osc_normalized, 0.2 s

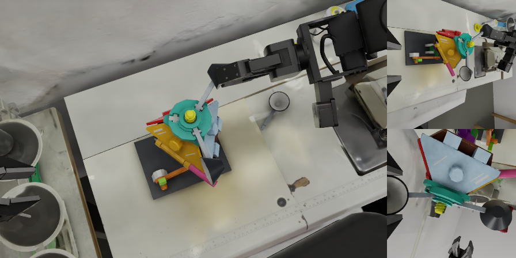R 395 -118 268, 22 95 -22, -28 28 92, 51. L 318 222 335, -6 -70 -71, -100 9 0, 34. Camera 148 47 799, 32 -14 -94, -39 -92 0

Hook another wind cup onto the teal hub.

[0.002, 0.001, -0.011, 0.021, 0.029, 0.010, 0.81, 0.000, 0.000, 0.000, 0.000, 0.000, 0.000, 0.34]
